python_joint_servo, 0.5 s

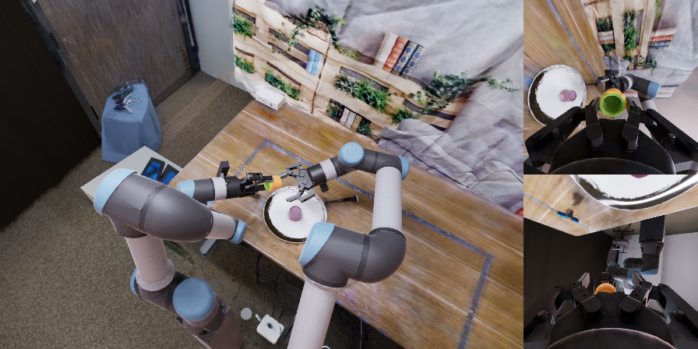R joints -164 -42 57 -39 -37 13, 481 235 208, -76 60 -25, -60 -79 -11, 85. L joints -170 -79 145 -224 -137 293, 436 281 264, 75 -61 -26, 13 -25 96, 52. Camera -93 -58 1262, 46 31 -83, 56 -83 0
right.servo_j([-2.859, -0.735, 0.992, -0.681, -0.654, 0.232])
right.gripper.move(0.085)
left.servo_j([-2.967, -1.375, 2.531, -3.911, -2.387, 5.113])
left.gripper.move(0.052)

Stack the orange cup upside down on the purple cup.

right.servo_j([-2.841, -0.501, 0.681, 0.028, -0.605, -0.284])
left.gripper.move(0.012)
